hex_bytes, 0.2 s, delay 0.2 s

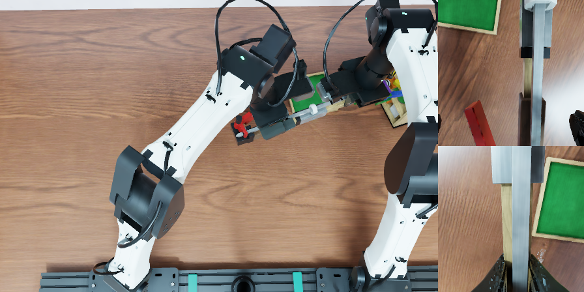R 265 767 377, -17 98 -6, -35 0 94, 16. L 91 738 340, 33 94 12, 34 0 -94, 93. Camera 905, -3 94 33, 100 4 0

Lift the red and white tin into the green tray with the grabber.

7D78017F6800800800FFF7FB7FB83D800800800000
